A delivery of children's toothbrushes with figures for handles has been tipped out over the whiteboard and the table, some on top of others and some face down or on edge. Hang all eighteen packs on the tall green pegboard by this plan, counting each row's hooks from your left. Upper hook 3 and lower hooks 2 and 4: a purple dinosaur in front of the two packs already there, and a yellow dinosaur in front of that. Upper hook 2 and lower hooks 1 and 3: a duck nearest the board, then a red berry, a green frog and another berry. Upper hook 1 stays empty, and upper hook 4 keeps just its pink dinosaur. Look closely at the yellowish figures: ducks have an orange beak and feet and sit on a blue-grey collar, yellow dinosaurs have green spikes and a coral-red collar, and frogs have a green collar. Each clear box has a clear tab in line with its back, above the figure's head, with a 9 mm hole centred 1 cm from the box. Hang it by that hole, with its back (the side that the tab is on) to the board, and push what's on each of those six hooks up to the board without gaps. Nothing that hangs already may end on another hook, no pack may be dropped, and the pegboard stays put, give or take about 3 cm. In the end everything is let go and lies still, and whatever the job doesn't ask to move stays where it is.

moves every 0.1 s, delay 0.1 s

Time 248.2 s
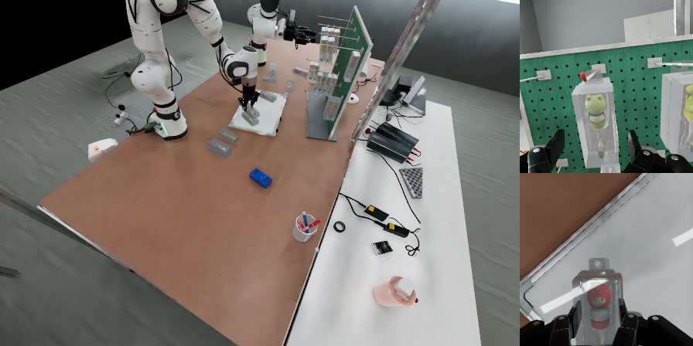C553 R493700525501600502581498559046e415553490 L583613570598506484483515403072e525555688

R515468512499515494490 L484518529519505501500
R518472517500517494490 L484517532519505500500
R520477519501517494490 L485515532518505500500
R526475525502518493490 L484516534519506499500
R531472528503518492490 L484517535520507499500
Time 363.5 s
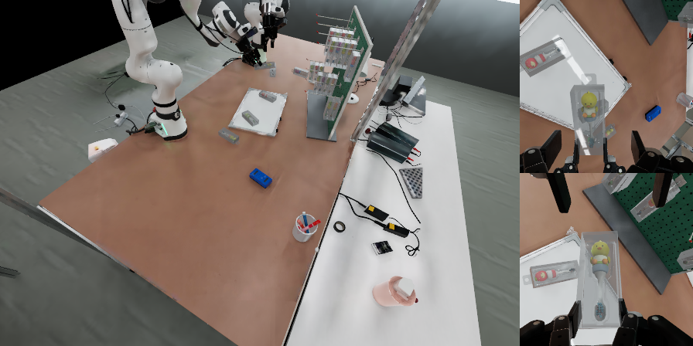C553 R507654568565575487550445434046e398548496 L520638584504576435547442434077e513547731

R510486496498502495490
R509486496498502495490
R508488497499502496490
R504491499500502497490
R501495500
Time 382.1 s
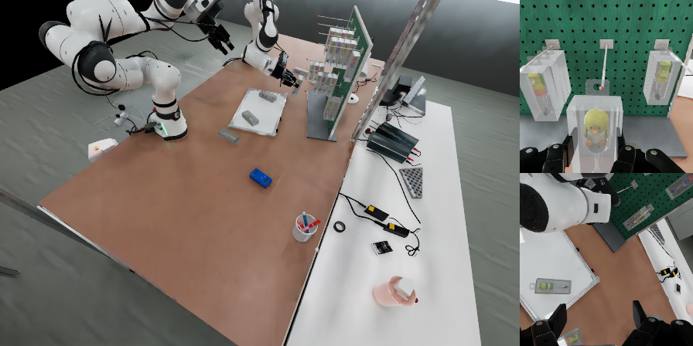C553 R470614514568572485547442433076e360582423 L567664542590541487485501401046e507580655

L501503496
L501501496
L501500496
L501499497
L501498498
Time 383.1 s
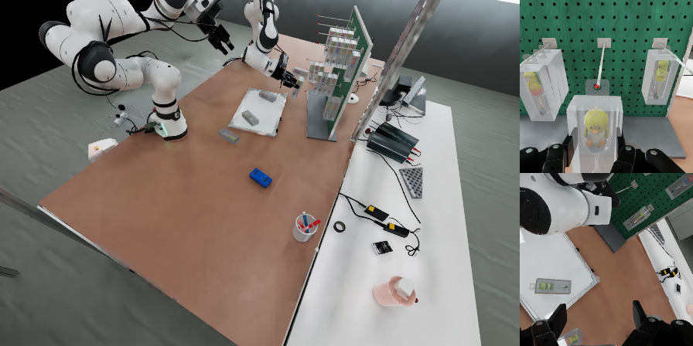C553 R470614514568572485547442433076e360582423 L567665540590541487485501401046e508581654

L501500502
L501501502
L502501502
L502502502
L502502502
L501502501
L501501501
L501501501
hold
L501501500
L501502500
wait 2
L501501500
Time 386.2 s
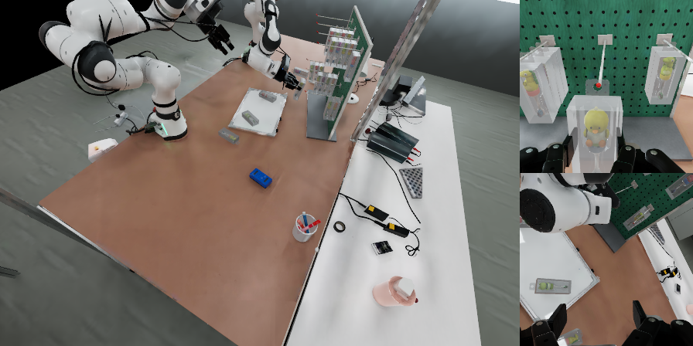C553 R470614514568572485547442433076e360582423 L571668541590541487485502401046e509582653

L507501497
L506500497
L504499497
L502499497
L502499498
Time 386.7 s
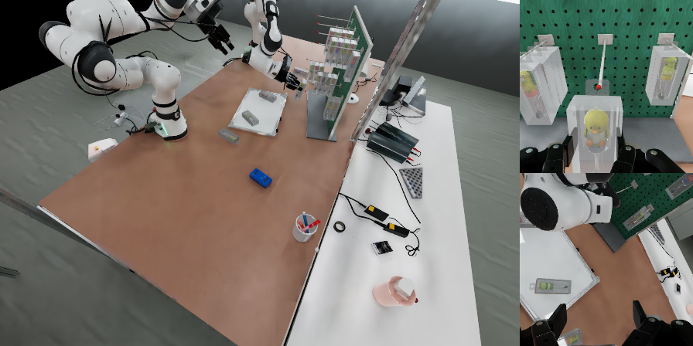C553 R470614514568572485547442433076e360582423 L573669540590541487485502401046e510582653

L501499498
hold
hold
hold
hold
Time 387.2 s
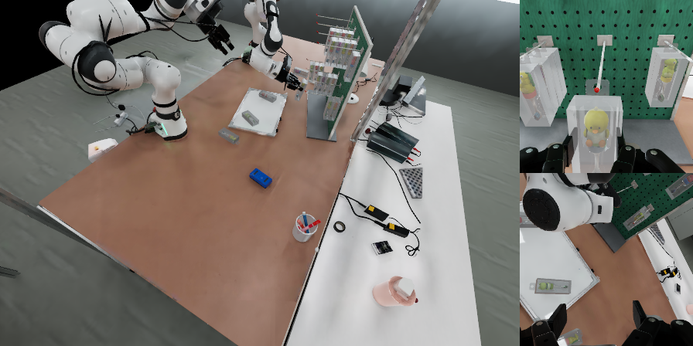C553 R470614514568572485547442433076e360582423 L573669540590541487485501401046e510583653

hold
hold
hold
hold
hold
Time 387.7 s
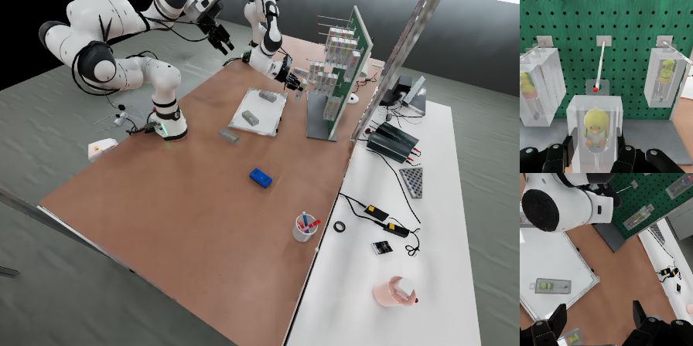C553 R470614514568572485547442433076e360582423 L573668540590541486485501401046e510583653

hold
L513501499499499497490
L525501497498499493490
L538503494497499487490
L544505491496499482490
L533505493497499485490
L519504495498499490490
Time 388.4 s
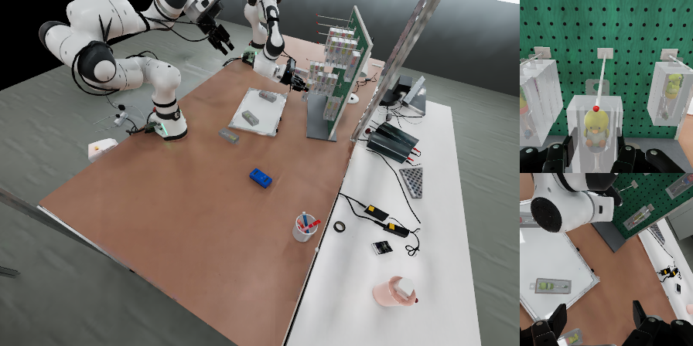C553 R470614514568572485547442433076e360582423 L583669538594530486485499401046e510587650

L507499497499499494526
L500497498500499497526
L499496500500500499526
L501497501500499499520
L501498501500499499507
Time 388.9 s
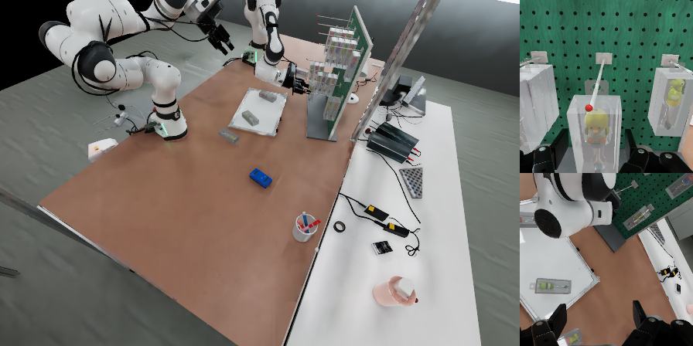C553 R470614514568572485547442433076e360582423 L586670537596524486486498401068e510591648

L501499501
hold
hold
hold
hold
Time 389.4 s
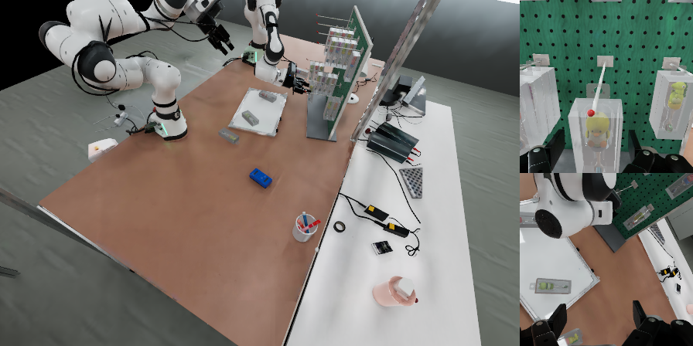C553 R470614514568572485547442433076e360582423 L587669538596523486486499401071e510591648

hold
hold
L486500502
L471500504
L468500505
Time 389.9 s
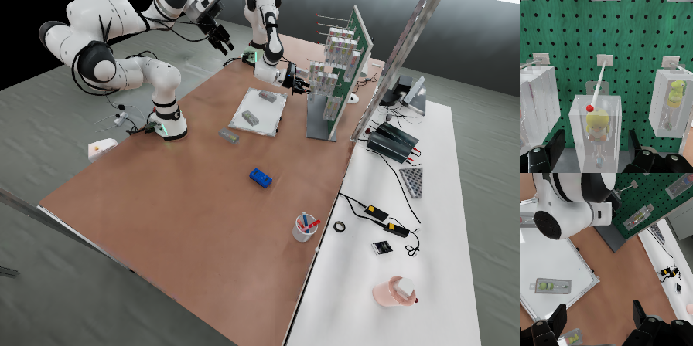C553 R470614514568572485547442433076e360582423 L585669537596523487486499401071e509592648

L470500507508503501500
L477501510516506503500
L484504514522509504500
L488503517525510505500
L488503519526513506500
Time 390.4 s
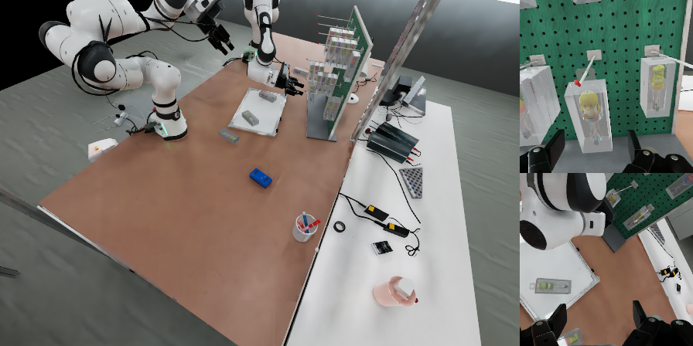C553 R470614514568572485547442433076e360582423 L575671536596524484481511403071e506591648

L487502520526514507500
L486502521526516506500
L486502522525517505500
L485503523525518505500
L485504524524518504500
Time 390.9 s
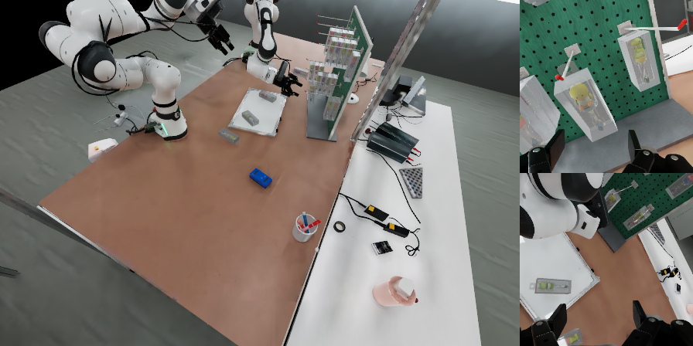C553 R470614514568572485547442433076e360582423 L571673538592532477465539415071e507585652

L484504525524519503500
L484504525524519503500
L484504526524519502500
L484503526523519502500
L484503526523520501500
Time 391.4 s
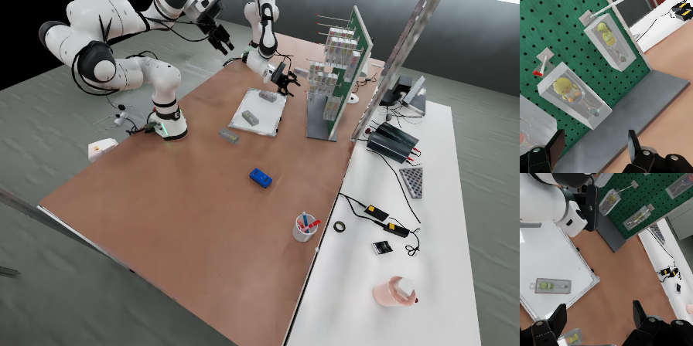C553 R470614514568572485547442433076e360582423 L567676541586539468449560438071e509578657

L483503527522520501500
L483503528522520500500
L482503528522520500500
L482502529522520499500
L482502529522520499500
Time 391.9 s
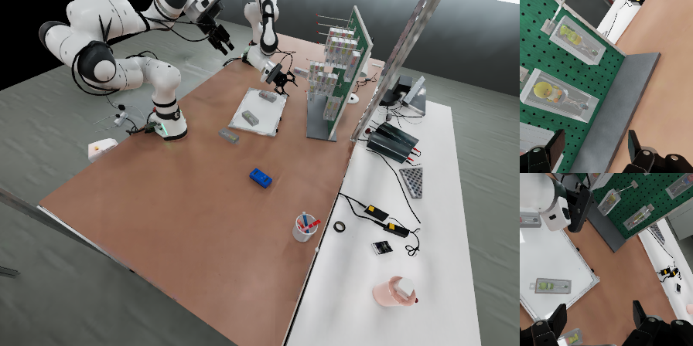C553 R470614514568572485547442433076e360582423 L562679545579546459441575469071e510573661

L481502529522520498500
L481502529522520498500
L481502529522520498500
L481501530522519498500
L481501530521519498500
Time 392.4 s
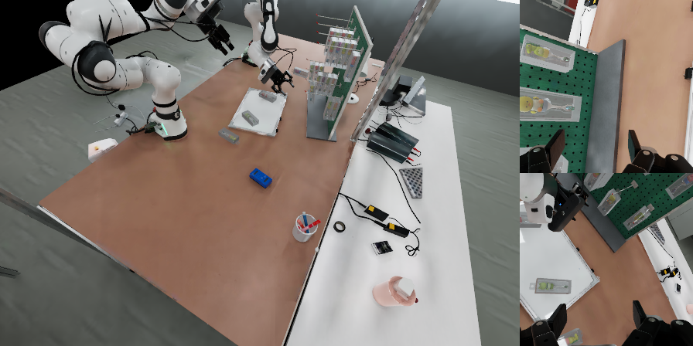C553 R470614514568572485547442433076e360582423 L557682549572553455443582505071e511569665

L481500530521519497500
L480501531521520497500
L479501531522520497500
L479501531522520498500
L479500531521519498500
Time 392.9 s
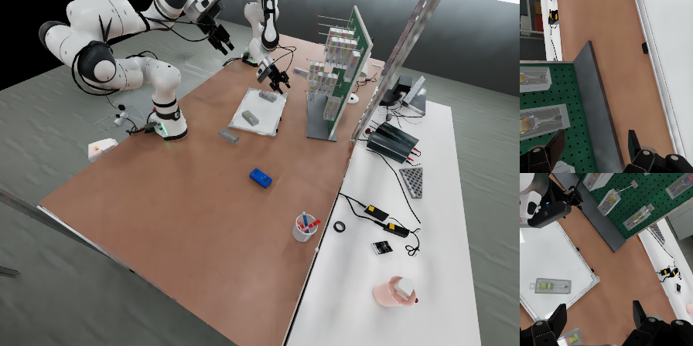C553 R470614514568572485547442433076e360582423 L552685554565559453454580538071e512566668

L479500532521518499500
L479501533522518499500
L478502534522517500500
L478502535522517500500
L477501535522517500500
